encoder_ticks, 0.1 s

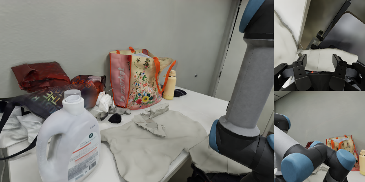R joints -260 -96 125 -91 -85 -23, 200 -239 106, 0 48 -88, -85 -46 -26, 56. Camera 27 569 446, 74 -59 -32, -60 -80 8
-909,958,3472,1011,1079,1787,56

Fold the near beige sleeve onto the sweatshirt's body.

-1103,987,3486,1053,1095,1534,56
